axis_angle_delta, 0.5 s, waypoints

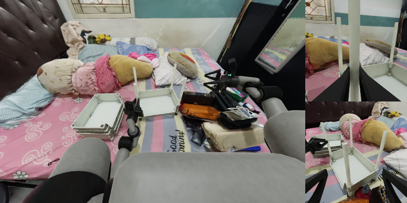R 533 -226 328, 37 91 -15, 93 -38 -1, 89. L 487 153 217, 97 -14 22, -15 -99 1, 14. Base. Camera 65 61 644, 69 0 -72, 1 -100 0

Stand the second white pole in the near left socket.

right position: 0.0 0.0 0.0; rotation: -0.57 -0.63 0.53 0.1
left position: -0.1 0.1 -1.1; rotation: 0.08 0.92 0.39 1.9; gripper: 3.0
base: 0.0 0.0 0.0
